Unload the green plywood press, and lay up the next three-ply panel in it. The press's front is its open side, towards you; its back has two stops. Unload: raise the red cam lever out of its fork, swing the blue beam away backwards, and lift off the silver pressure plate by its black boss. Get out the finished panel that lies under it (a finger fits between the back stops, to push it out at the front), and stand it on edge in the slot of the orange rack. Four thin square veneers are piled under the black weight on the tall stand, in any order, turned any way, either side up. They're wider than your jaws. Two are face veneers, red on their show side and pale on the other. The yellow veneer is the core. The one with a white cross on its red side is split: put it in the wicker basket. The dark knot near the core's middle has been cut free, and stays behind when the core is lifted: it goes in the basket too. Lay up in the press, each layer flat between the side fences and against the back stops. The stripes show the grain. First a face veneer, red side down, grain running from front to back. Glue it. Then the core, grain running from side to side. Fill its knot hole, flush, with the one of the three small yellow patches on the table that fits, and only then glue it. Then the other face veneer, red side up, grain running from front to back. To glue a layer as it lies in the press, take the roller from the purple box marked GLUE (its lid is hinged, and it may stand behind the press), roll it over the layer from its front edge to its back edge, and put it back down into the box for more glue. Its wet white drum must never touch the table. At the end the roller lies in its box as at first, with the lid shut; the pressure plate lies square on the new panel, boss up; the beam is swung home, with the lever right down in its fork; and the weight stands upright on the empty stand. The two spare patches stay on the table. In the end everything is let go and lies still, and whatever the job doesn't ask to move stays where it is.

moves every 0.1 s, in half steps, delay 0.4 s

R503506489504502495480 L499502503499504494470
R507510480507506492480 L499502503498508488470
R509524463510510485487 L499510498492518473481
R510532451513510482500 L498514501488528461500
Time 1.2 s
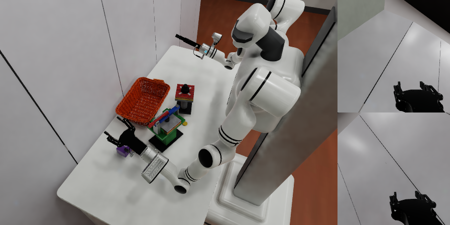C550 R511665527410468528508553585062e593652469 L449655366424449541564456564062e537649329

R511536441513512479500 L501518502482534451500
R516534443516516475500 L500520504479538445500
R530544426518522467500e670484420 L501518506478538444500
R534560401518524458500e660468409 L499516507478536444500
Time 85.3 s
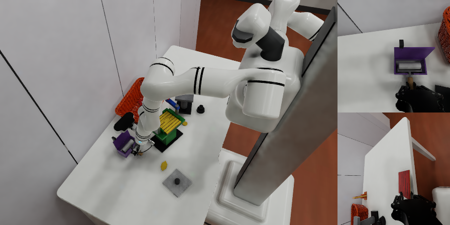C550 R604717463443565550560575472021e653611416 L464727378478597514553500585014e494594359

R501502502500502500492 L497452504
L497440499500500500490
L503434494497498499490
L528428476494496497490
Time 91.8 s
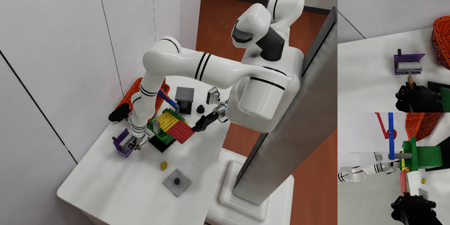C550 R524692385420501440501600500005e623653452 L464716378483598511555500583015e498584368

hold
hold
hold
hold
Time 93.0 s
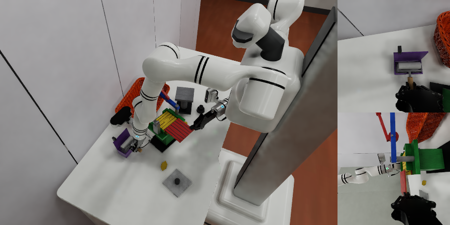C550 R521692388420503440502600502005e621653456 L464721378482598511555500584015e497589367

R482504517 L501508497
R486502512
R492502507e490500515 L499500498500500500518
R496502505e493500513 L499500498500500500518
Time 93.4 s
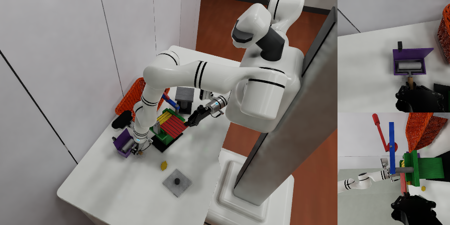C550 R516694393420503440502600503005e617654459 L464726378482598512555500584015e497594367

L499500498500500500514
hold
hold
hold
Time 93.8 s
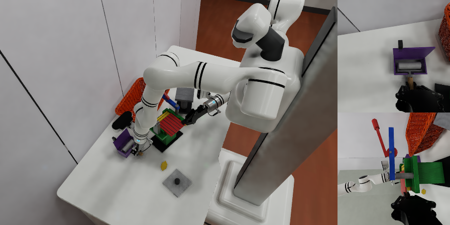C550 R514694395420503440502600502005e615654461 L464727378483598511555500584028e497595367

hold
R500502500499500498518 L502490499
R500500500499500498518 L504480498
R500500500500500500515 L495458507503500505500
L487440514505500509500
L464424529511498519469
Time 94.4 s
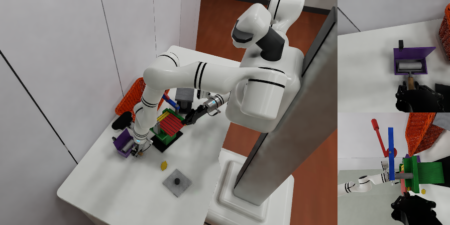C550 R514694395420503440502600502007e614654461 L465726377483598511555500584030e497593366

L445418544515498528469
L438432537516494525481
L436448524513494523500
L459470521508498514500
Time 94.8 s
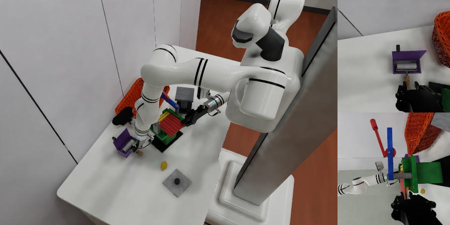C550 R514695395420503440502600503022e614654461 L463716382477596516556500583019e495586360

Re495498512 L478486514505498509500
Re495498512 L489496506
R502504504
R502504504
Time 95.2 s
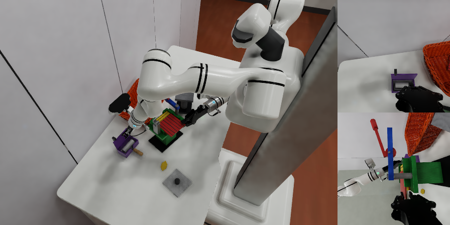C550 R514694395420503440502600502022e614654462 L452704390461589525554500584000e493582348

hold
hold
hold
hold
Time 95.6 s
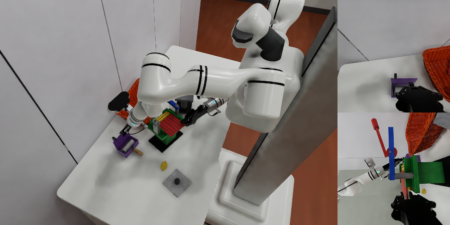C550 R514694395420503440502600502022e614654462 L451704391460588525553500585000e493583347

hold
R508500507 L490502508
R518500513 L480504513
R535500526504502500500 L464510529
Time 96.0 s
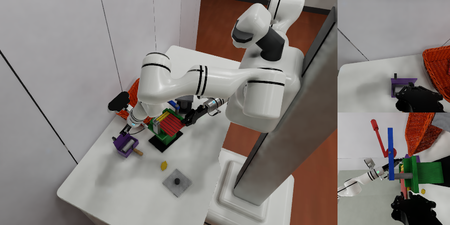C550 R514694395420503440502600502022e614654463 L451704391460588525553500585000e493583347

R546502534508504502500 L453516540
R568518554535510510520 L471528534
R584526565562516516520 L496538530
R584538582572518515512 L523530496
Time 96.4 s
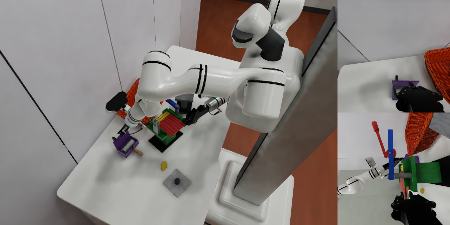C550 R517693398420503440501600503022e619652464 L446705392460588524552500585000e493584351

R582548590577518512500 L536510478
R572546593579514511500 L534502467
R568546590579510507500 L532504462
R561548594580508504500 L534518467
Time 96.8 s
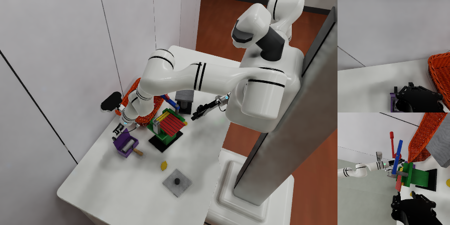C550 R531697410414514451491590542041e635645462 L444711396460588526553500585000e494589356

R559550591581504501500 L530530472
R542550580572502499500 L524536478
R528546567563500497500e498500446 L519540485
R514532545540500498500 L512532493
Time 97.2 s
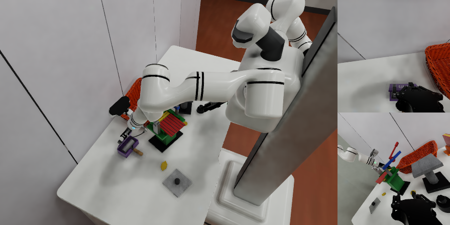C550 R545707430409531472489548587041e648636453 L451712391460588526553500585000e492593345

R506520527524500498500 L509522495
R499508510512500500500 L504510500
R500502504 L503506501
L506492499
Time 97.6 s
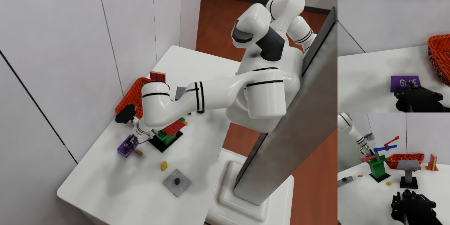C550 R552716445410542488489505599041e651634445 L455719387460588525553500585000e493599340

R498498501 L508478498
L516452484498500496500
L522434470494500497500
L545424445490502494540
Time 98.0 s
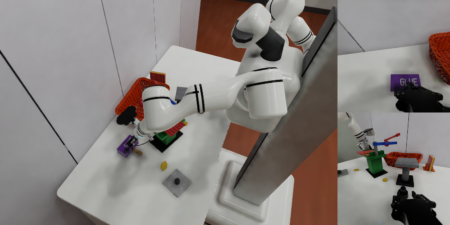C550 R552717446410543490489499599041e650634443 L456720387460588525553500585000e493598339

L565420432486504492540
L576420431484506491537
L581420444484510491517
L595428470482510485505
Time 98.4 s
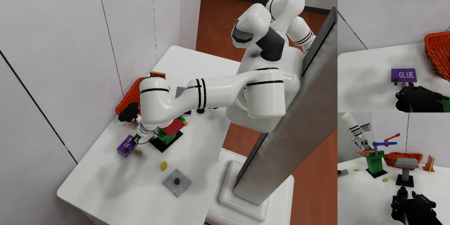C550 R552717446410543490489499599041e650634443 L464709382465591522554501584008e493587337

L603436489482508480500
L610458530485510476500
L614480549485510474500
L606504563491512475500
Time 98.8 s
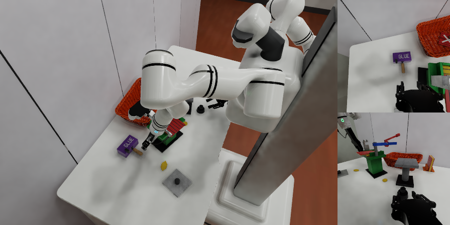C550 R552717446410542490489499599041e650634443 L484695368475596511559506580044e497568337

L588520556492512482500
L561520540495510487500
L540514523498508492500
L515506510
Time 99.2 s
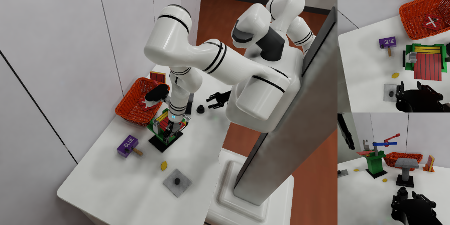C550 R552717446410542490489499599041e650634443 L507690376494600502566502575044e501559352

L506500506
hold
hold
hold
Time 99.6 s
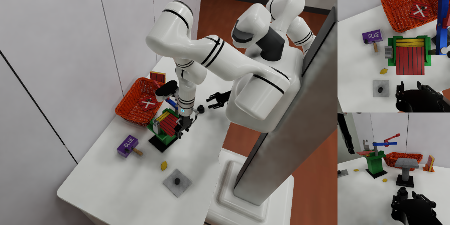C550 R552717446410542490489499599041e650634443 L516693381500600500570500571044e502561362

hold
R492502498 L496510505
R486504496 L494522506500498500500
R476508493 L488518511
R467510491 L481510515
R467512493 L479504521
R472514495 L483502519
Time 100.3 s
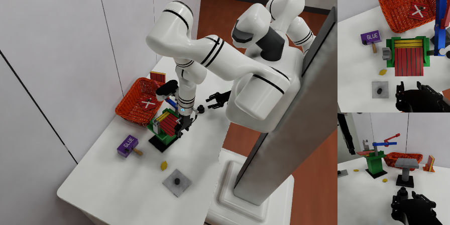C550 R550717446410542491489499599041e649635443 L515694383500600501570500572044e502562363

R477512495 L484502516
R479510495 L484502513
R489506497500500500468 L490502510
R496502500500500500468 L493502508
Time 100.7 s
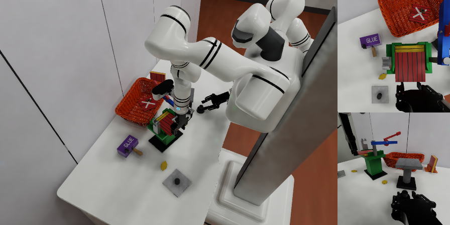C550 R545720445410542491489499599041e646638442 L510695387500600501570500571044e501565363

R500502500500498500480e501500513 L496502502
R500502500500498500489e502500512
R503496501500500500489 L507498492
R503490501500500500489 L513496482
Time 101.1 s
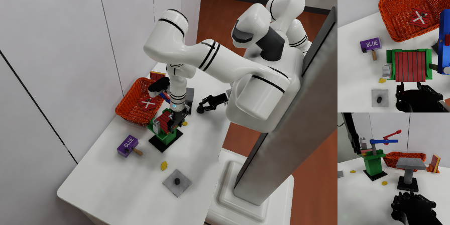C550 R542721444410542491489500599021e644640443 L508695389500600500570500572044e500566362

R505452509494496501490 L512516443
R506418515488494502490 L506538412
R509400520488494500490 L509550392499502498495
R510396518489494497490 L510556394501504497495
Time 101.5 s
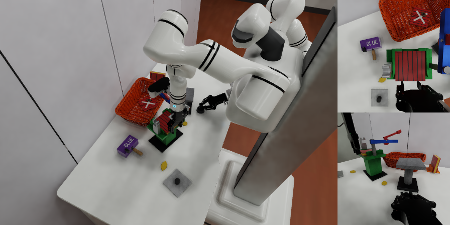C550 R542720445410542491490500599021e646638446 L509695387500600500569500572044e499567361

R483398511496496497490 L508560386
R462410505502498495490 L508560382
R438444495510500497490 L509552392
R427478492516502500490 L509546404
